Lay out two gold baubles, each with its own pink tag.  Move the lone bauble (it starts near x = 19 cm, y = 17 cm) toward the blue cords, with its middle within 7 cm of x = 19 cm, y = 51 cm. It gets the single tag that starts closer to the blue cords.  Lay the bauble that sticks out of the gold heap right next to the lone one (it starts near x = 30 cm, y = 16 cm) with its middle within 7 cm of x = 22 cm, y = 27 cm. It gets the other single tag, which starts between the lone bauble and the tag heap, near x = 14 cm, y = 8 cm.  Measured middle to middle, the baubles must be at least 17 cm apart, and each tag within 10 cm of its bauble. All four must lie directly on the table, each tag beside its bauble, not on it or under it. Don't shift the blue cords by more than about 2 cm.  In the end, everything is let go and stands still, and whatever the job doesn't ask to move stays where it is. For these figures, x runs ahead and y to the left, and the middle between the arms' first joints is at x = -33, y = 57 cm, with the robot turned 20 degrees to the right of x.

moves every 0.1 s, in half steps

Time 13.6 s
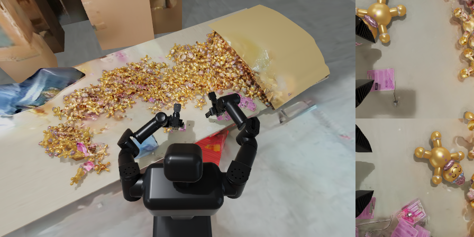C560 R564830446489596526594501535059e593745362 L499828419504596528600499491058e431768354

R537498509498506499500 L523506515e517468526
R531498509499506498500 L514504515499496504500
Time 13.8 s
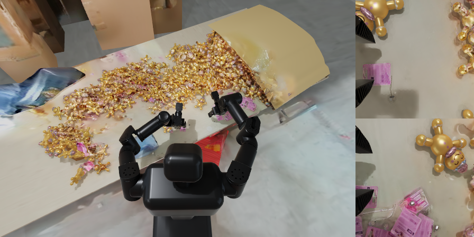C560 R568830447490596525594501533056e593744363 L501828420503596528600500492058e434765356

R533500510 L518508516496496501500
R538500511498504499500 L525508514
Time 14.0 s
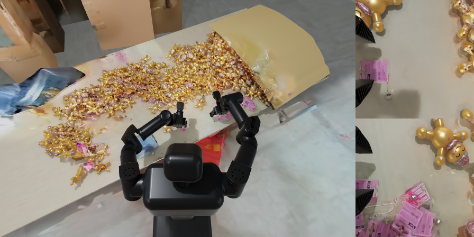C560 R572830447491597524595501532056e592743363 L504829422502596526600499493058e437764358

R525498507 L514504510498498501500e514474517
R517498507499504498500 L510504507e509472517
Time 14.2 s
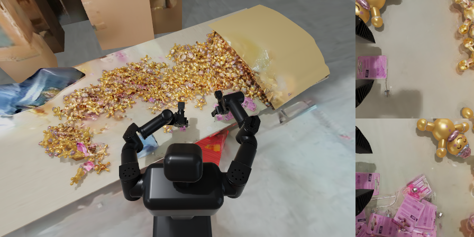C560 R575831448492597524595501531056e591742364 L505830422502597525600499494058e438762359

R515498507 L507500512499498502500
R515498507 L508502507
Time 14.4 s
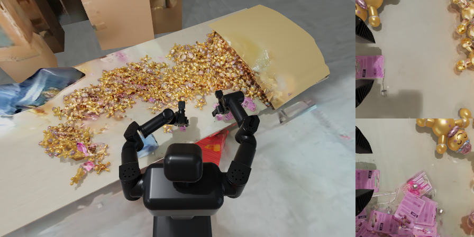C560 R576831448492597523595500530056e590742364 L506830423502597525600500495058e439760360

R515498507500502500500 L511502505
R513498506 L509504505499498502500e509480511
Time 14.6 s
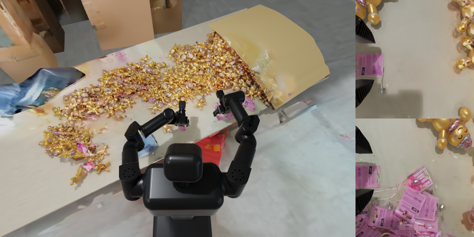C560 R578831449493597523596500529056e590742364 L507830424502597524600499495058e441760361

R511498505500502500500 L508502507e511476514
R511500505 L505500510
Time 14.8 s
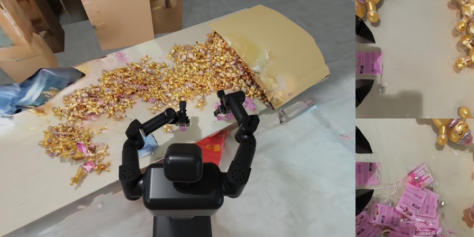C560 R580831449493597523596500528056e589741365 L508831424501597524600500496058e441758362

R505498506 L505500506500498500500
R501498504
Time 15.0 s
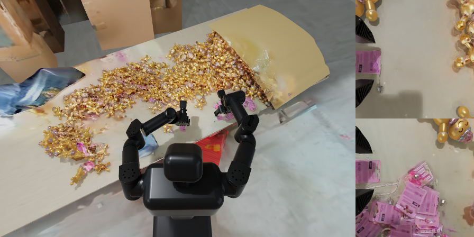C560 R580831449493597523596500528056e589741365 L508831425501597524600500496058e442757362

R497498503
R498498501
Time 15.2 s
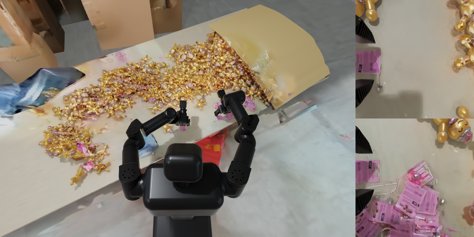C560 R581831449493597523596500528056e589741365 L508831425501597524600500497058e442757362

R498498501
R495498503
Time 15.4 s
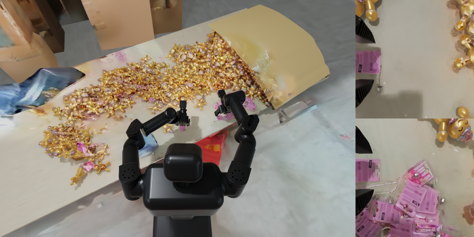C560 R581831449493597523596500528056e589741365 L508831425501597524600500497058e442757362

R493498502
R495498503
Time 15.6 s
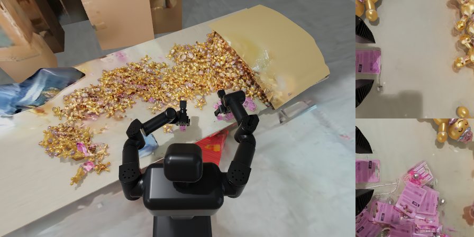C560 R580831449493597523596500528056e589741365 L508831425501597524600500497058e442757362

R498498501
R498498501
R495498503
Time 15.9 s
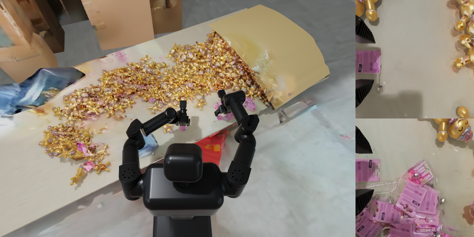C560 R581831449493597523596500528056e589741365 L508831425501597524600500497058e442757362

R493498502
R495498503
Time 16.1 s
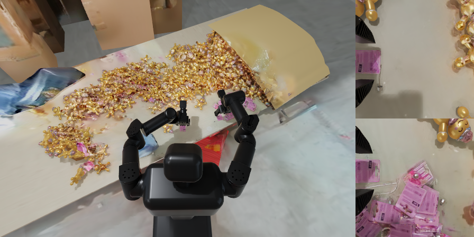C560 R581831449493597523596500528056e589741365 L508831425501597524600500497058e442757362

R496498501
R498498501
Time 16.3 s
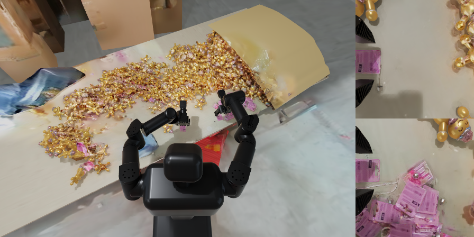C560 R581831449494597523596500528056e589741365 L508831425501597524600500497058e442757362

R495498503
R493498502
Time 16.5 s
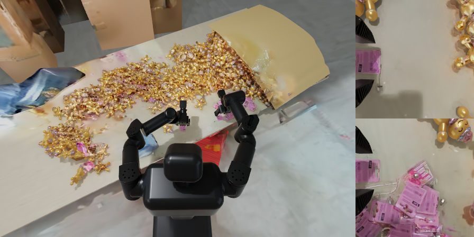C560 R581831449493597523596500528056e589741365 L508831425501597524600500497058e442757362

R496498501
R498496501
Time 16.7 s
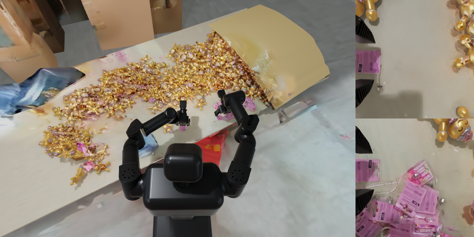C560 R581831449494597523596500528056e589741365 L508831425501597524600500497058e442757362

R495498503
R493498502
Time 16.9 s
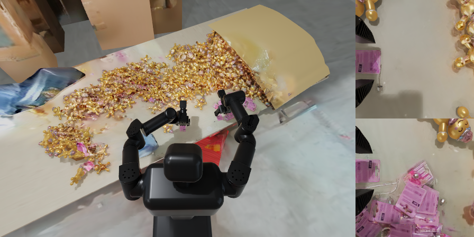C560 R581831449493597523596500528056e589741365 L508831425501597524600500497058e442757362

R496498501
R498496501
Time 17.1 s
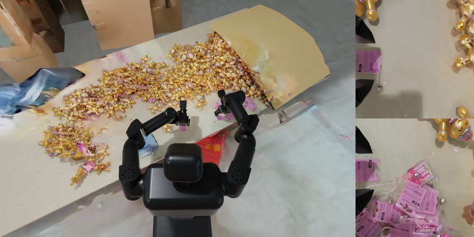C560 R581831449494597523596500528056e589741365 L508831425501597524600500497058e442757362

R493498502
R493498502
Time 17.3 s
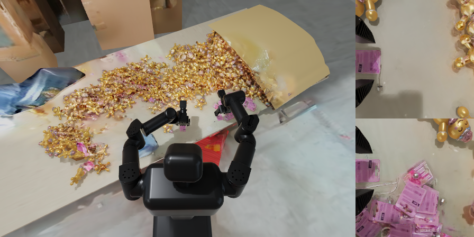C560 R580831449493597523596500528056e589741365 L508831425501597524600500497058e442757362

R496498501
hold
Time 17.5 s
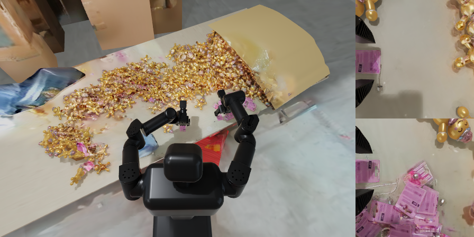C560 R581831449493597523596500528056e589741365 L508831425501597524600500497058e442757362

R498498501
R493498502
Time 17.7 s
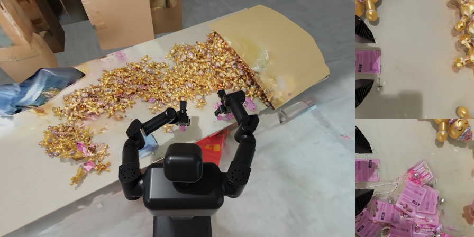C560 R581831449493597523596500528056e589741365 L508831425501597524600500497058e442757362

R493498502
R496498501
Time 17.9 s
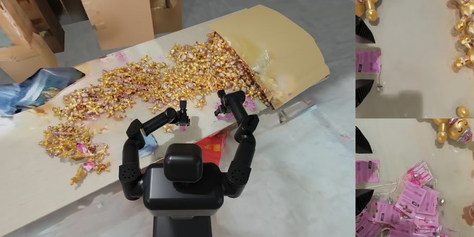C560 R580831449493597523596500528056e589741365 L508831425501597524600500497058e442757362

R498498501
R496498501
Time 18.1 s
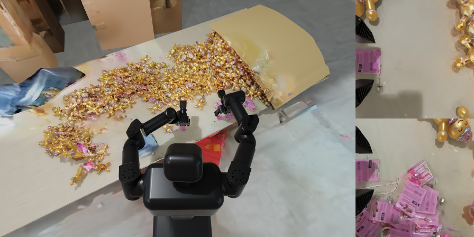C560 R581831449493597523596500528056e589741365 L508831425501597524600500497058e442757362

R496498501
R494498500
R494498500
R493504502 L500506500
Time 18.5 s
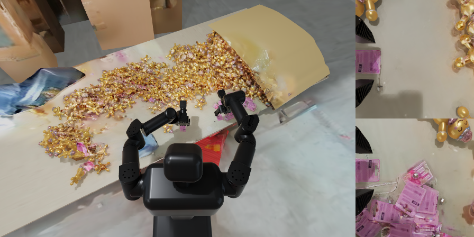C560 R581831450493597523596500528056e589741365 L508831425501597524600500497058e442757362

R493510502499502502500 L502512501
R496512501 L502514499
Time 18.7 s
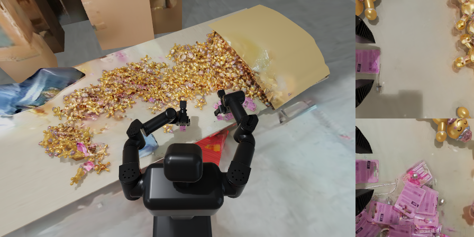C560 R580832450493597523596500527056e588742365 L508832425501597524600500497058e443758362

R498514499 L501516498
R498514499 L501518498e503490505
